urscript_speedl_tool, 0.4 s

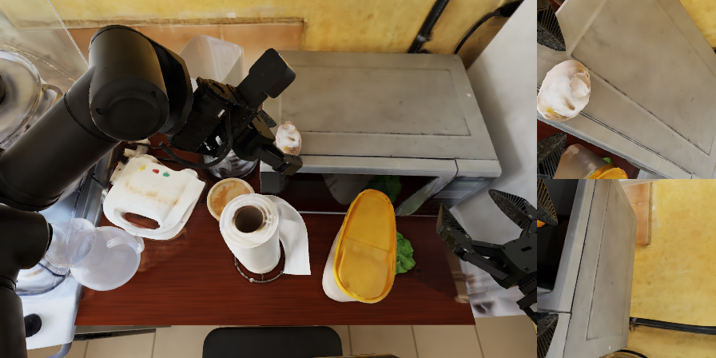R 336 490 214, -28 28 92, 96 2 29, 95. L 42 516 329, 55 77 33, 51 0 -86, 89. Camera 816, 0 90 44, 100 0 0

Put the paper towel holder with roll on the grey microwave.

speedl(in_tool([0.000, 0.001, -0.001, 0.00, 0.00, 0.00]), a=5) # right
rq_move(108) # right
speedl(in_tool([0.007, 0.001, -0.016, 0.00, 0.00, 0.00]), a=5) # left
rq_move(15) # left
